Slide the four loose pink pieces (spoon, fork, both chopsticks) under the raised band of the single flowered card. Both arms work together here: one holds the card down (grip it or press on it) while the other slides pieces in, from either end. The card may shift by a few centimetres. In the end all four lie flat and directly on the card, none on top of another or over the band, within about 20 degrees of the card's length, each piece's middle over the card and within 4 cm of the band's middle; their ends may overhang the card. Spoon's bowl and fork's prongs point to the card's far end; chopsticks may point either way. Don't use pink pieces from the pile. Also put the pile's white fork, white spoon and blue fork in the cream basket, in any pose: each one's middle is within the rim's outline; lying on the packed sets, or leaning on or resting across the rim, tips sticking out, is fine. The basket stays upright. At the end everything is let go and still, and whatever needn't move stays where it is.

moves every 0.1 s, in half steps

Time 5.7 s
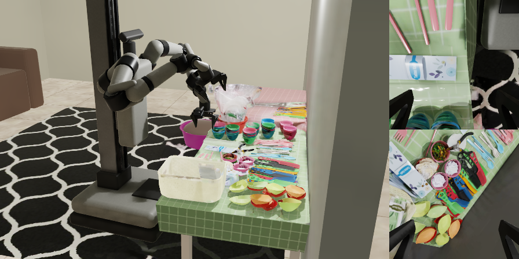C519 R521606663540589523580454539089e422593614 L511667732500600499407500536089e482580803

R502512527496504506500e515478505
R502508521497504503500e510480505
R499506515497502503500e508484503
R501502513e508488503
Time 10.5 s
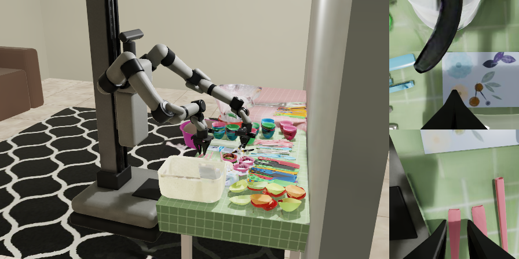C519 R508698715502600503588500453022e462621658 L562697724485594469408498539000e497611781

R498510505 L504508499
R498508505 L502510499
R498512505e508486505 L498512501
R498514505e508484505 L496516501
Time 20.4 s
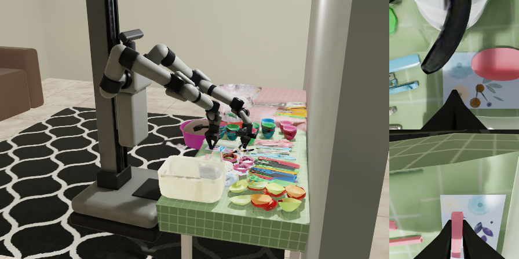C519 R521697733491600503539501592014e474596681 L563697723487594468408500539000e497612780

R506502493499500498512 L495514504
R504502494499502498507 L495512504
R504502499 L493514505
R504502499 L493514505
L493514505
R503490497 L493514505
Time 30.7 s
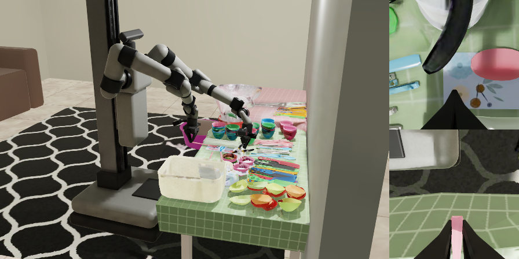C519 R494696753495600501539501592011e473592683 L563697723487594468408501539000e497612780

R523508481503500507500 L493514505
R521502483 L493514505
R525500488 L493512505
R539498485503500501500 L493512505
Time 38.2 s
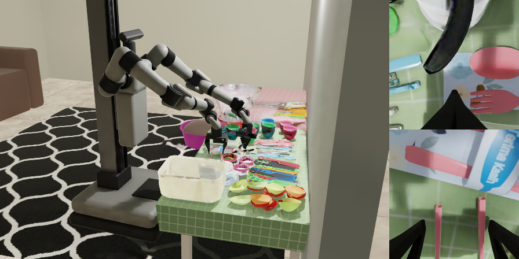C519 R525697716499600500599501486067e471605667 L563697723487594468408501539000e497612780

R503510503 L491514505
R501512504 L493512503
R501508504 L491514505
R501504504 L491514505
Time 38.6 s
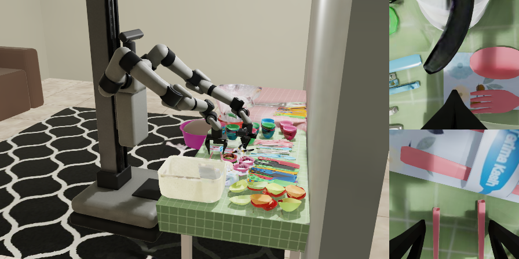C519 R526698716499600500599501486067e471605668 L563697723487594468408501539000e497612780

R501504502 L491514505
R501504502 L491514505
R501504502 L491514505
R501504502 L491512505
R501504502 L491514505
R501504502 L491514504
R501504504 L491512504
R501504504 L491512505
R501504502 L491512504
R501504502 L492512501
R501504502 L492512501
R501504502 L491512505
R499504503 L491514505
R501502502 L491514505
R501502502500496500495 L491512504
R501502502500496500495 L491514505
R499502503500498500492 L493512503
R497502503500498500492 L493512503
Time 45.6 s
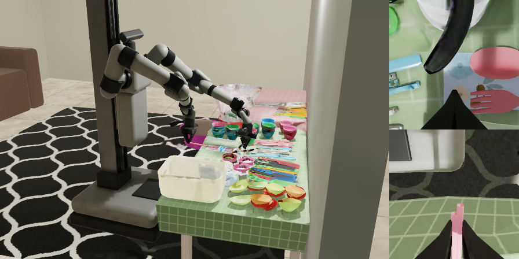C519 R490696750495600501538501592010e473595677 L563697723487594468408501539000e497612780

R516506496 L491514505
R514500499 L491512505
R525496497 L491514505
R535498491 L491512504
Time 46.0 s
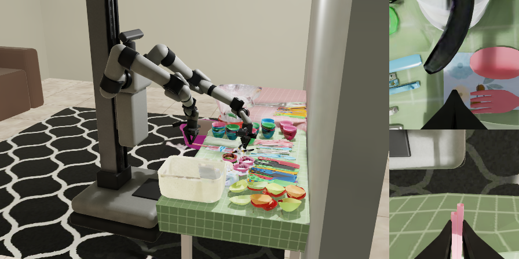C519 R494696749494600501537501593011e473596677 L563697723487594468408501539000e497612780

R544498485 L491514505
R543500483 L491512504
R543500483 L493512505
R541500484 L491514505
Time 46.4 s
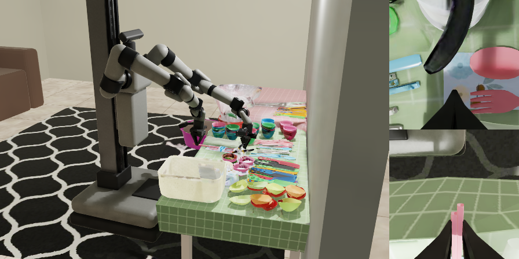C519 R503696745494600501538501593011e473596677 L563697723487594468408501539000e497612780

R534498489 L491514505
R526498494 L491514505
R511498500 L491514505
R503498503 L491514505
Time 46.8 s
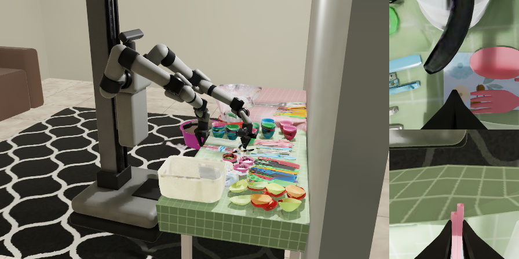C519 R508697743494600501538501592011e473596677 L563697723487594468408501539000e497612780

R498498505 L491514505
R498498507 L491514505
R500498506 L491514505
R498498505 L491514505
R500498504 L491514505
R500498504 L491514505
R498498505 L491512505
R498498505 L491512505
R500498504 L491512505
R500498504 L491512504
R498498505 L491514504
R503498503 L493512503
R510498503 L491514504
R517498500 L491514505
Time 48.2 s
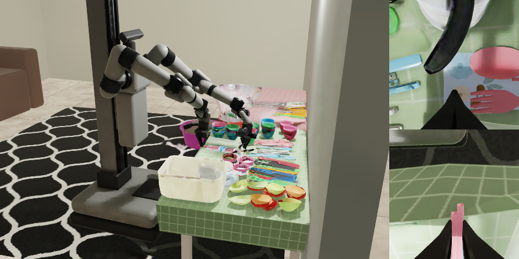C519 R509697742494600501538502592011e473596677 L563697723487594468408501539000e497612780

R523498498 L491514505
R523498498 L491512505
R521500498501500497500 L491514505
R513500501 L499500503
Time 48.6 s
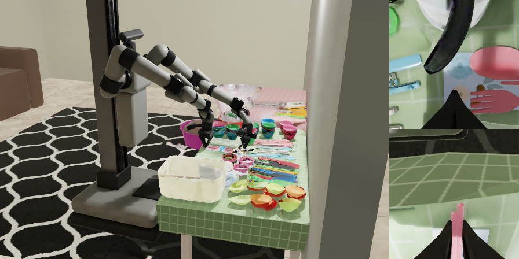C519 R513697740495600500538502592011e473597678 L563697723487594468408501539000e497612780

R508498505 L504488500
R508496503502502499514 L504490500
R506498504502502499510 L504492500
R504498505502500499505 L503496501
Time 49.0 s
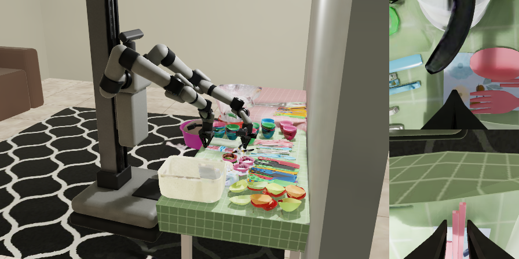C519 R514697740495600501538501592021e473597678 L563697723487594468408501539000e497612780

R503498503 L503496501
R503498503 L503494501
R503498503 L503494501
R502498506 L503494501
R501498504 L503496501
R501498504 L503494501
R502498506
R502498506
R502498506
R501498504
R501498504
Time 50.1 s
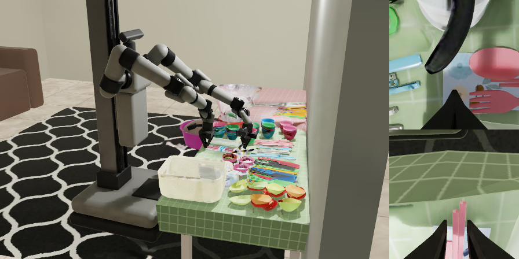C519 R514697740495600501538501593021e473597678 L563697723486594468408500539000e497612780

R501498504
R501498504
R501498504
R501498504
R501498504
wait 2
R501486502 L502486499
R500474500 L502472499
R493456494 L507452497
R483448485 L507440497
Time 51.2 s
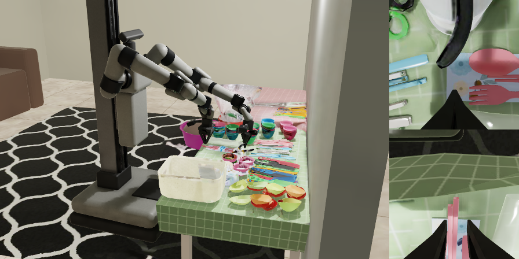C519 R513691742495600502537500593021e473593675 L564691723486594468408500539000e497609781

R456462446497502499500 L514448497499488498517
R426480419497502497500 L520460497497476499517
R407494399495502498500 L525480499495460498514
R412490399497504497500 L533492498493446494500
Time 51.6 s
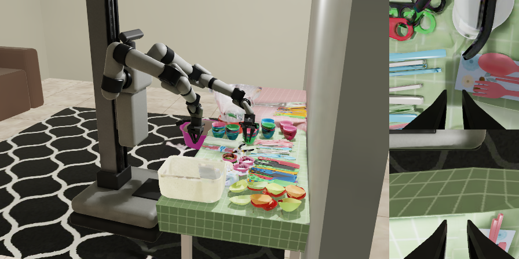C519 R497687728497600501536500593021e469582662 L568683723494593464402500519016e497606783

R415484407499502496500e454452419 L536498499493442494500
R411486410496500495500e450456425 L533504498492444495500
R414490405 L533506498492444495500
R416488406499502496500 L531506492492444495500
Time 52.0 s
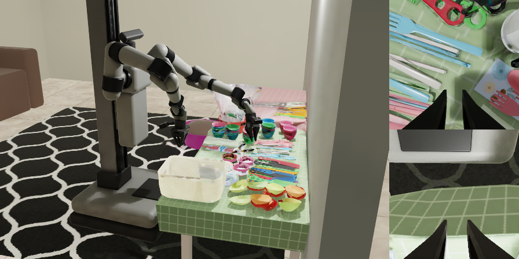C519 R477684711498600500535501594021e459573648 L576683724514591462403504476016e497609783

R431488400 L530506488492444497500
R435490394 L531506490490444497500
R441492388e410462438 L531508492490442497500
R445492386e398468436 L528512495492442497500
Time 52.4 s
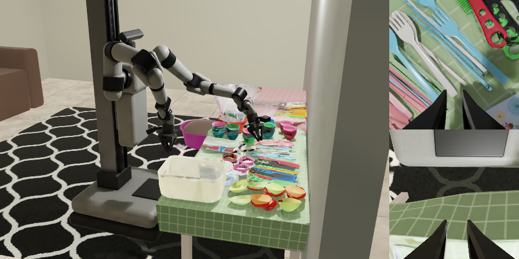C519 R464683690500600499535501594021e444563638 L584682723533588465421505439016e497618777

R446494384 L527514492492444497500
R444494382 L526518494493444498500
R450492387e384474468 L524518495492442501500
R451494384e378486468 L522516491491442499500
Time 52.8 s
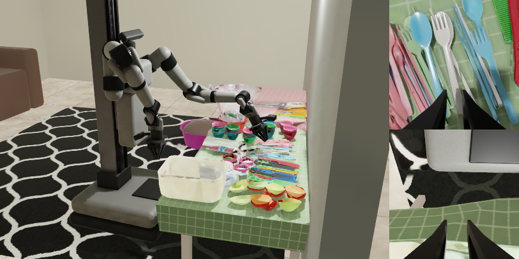C519 R452682667500600500534500594021e423558631 L592683724548585478454503411016e496627766

R446496382 L515524488494458500500
R439498382 L506534487494472502500
R454494398 L503528497498484501500
R458496407 L505516502501494497500e492512475
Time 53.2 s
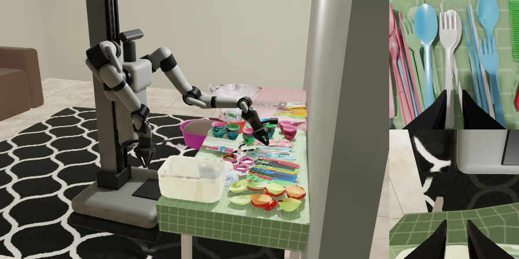C519 R442682645499600500535500594021e404557628 L594687723551585484470500405016e495630756

R470496439 L501510504e493512481
R480498460 L495510498
R492498484e471510498 L497502493
R496498495e477510496 L500496496
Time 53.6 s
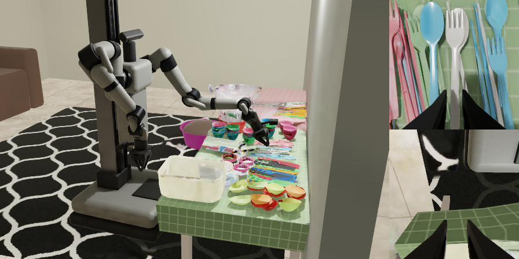C519 R440681637501600499536500593021e398557628 L594689724551585485470501404016e494632754

R492500501
R485504506
R493502503
R494502502
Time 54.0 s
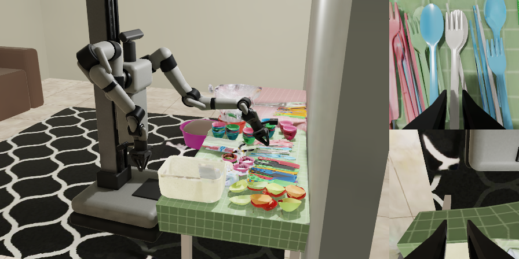C519 R439681637501600499537500593021e396558628 L594688723552584485470501405016e494632754

R495500504
R495500504
R494500502
R494500502
R494500502
R495500504
R495500504
R496500501
R496500501
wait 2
L497514503
L493526505
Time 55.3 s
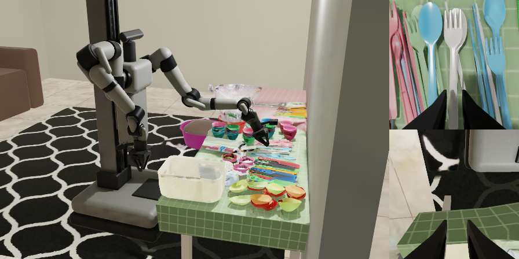C519 R439681637500600499537500593021e396558628 L593689723551585485470500405016e494632754

L491532505
L497526503
L501520502
L500518500e496504484
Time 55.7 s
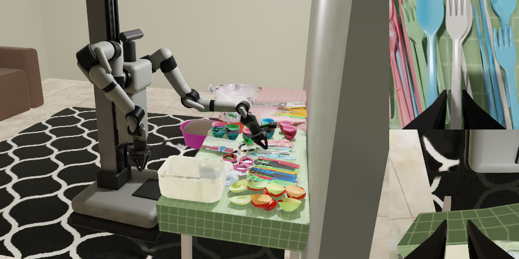C519 R439682637500600500537500593021e396558628 L593694724551585485471501404016e493633754

L501514497e496504484
L498514494
L499510496
L499512498
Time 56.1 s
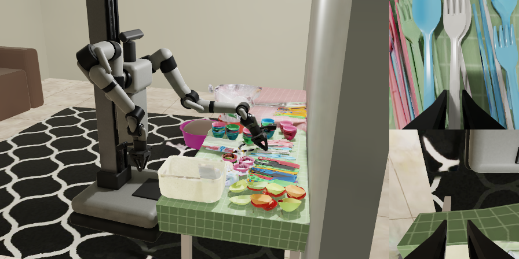C519 R439682637500600500537500593021e396558628 L593695724551585485471501404016e492634753

L500514500
L500514500
L502506499
hold
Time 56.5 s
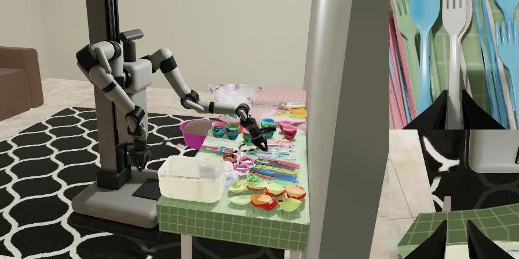C519 R439682637500600500537500593021e396558628 L593697724551585485471501404016e492634752

hold
hold
L502502499500500500495
L500502500500500500495
L500502500500500500494
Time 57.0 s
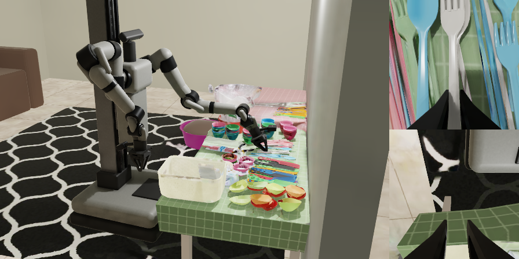C519 R439682637500600500537500593021e396558628 L593697723551585485470500404011e493634752

L501502502500500500495
L501502502500500500495
L501502502500500500495
L501502502500500500495
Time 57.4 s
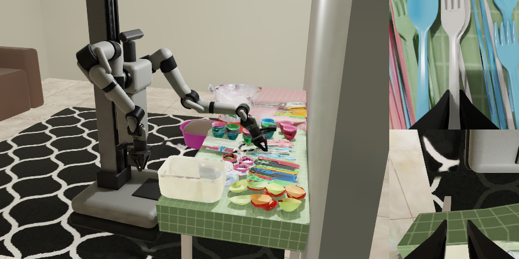C519 R439682637500600500537500593021e396558628 L593697723551585485470500404010e493634752

L501500502500500500506
L501498502
L501492502
L501486502
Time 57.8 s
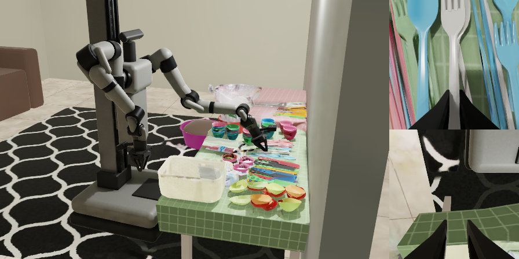C519 R439682637500600500537500593021e396558628 L593697723551585485470500405010e492634752

L503478501
L499468503
L493462505
L490454506
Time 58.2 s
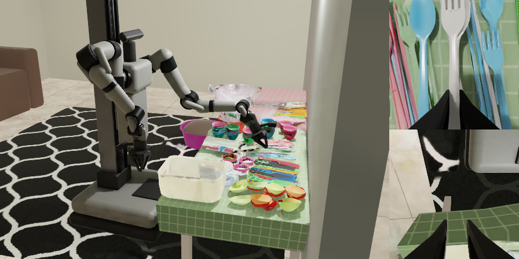C519 R439682637500600500537500593021e396558628 L592690722551584483469499405010e492635753

L487450510e487518499
L490458508e489514494
L491470504
L491486493
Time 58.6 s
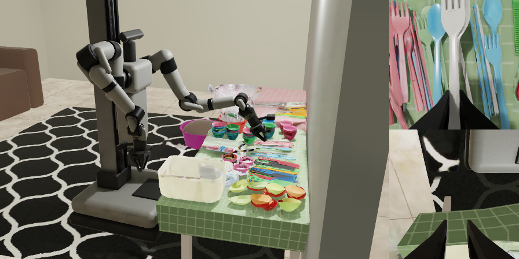C519 R439682637500600500537500593021e396558628 L591683725552584485471501404010e490637754

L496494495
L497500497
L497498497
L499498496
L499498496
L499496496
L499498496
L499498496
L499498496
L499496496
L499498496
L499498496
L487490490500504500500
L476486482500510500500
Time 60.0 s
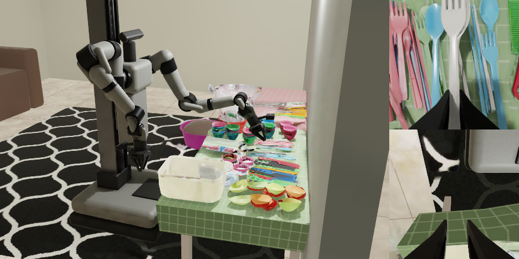C519 R439682637500600500537500593021e396558628 L589681724552584484470501405008e489639754

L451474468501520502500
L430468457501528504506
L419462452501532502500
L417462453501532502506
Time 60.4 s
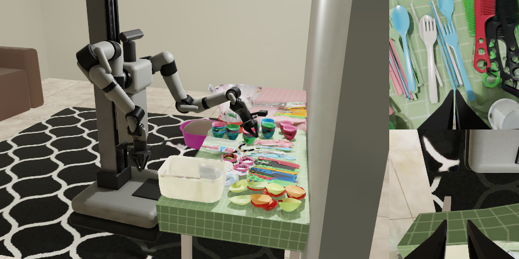C519 R439682637500600500537500593021e396558628 L576673714547585475452500412001e485642759

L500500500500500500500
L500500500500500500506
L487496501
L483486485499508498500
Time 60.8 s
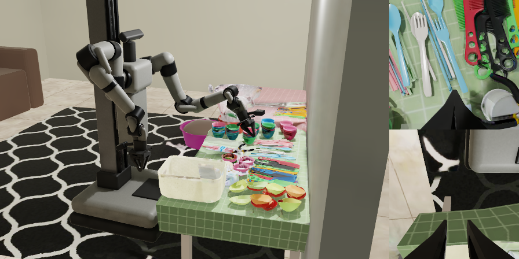C519 R439682637500600500537500593021e396558628 L573673714546585474450500414000e484643760

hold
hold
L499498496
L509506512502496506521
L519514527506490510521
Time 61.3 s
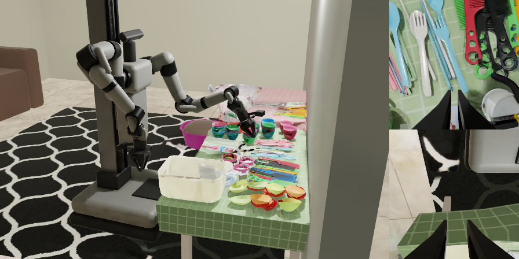C519 R439682637500600500537500593021e396558628 L574675715544586475451500413013e486642760

L532526543508482516514
L541528551510478520500
L533538541509486512500
L522542524
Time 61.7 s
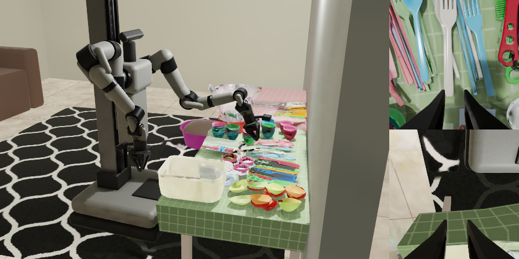C519 R439682637500600500537500593021e396558628 L580681723537591484461500408020e491636757

L513546510
L502554510
L499540503
L496526501
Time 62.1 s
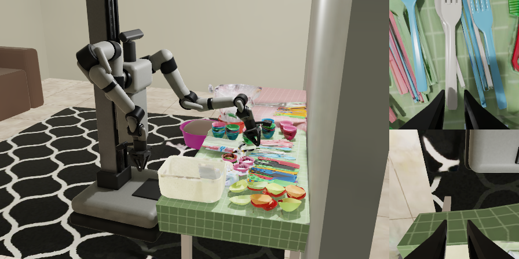C519 R439682637500600500537500593021e396558628 L581689724537591484461500408020e491636757

L498512501
L500506500
L498506501
L498504501
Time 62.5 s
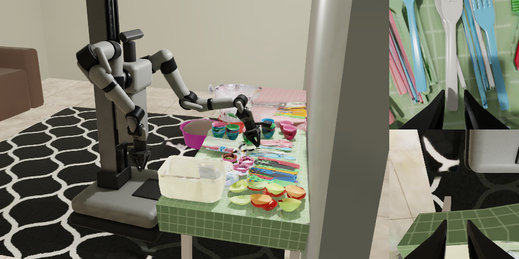C519 R439682637500600500537500593021e396558628 L581690724537591484461500408020e490637757

hold
hold
hold
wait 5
L495510504500500500506
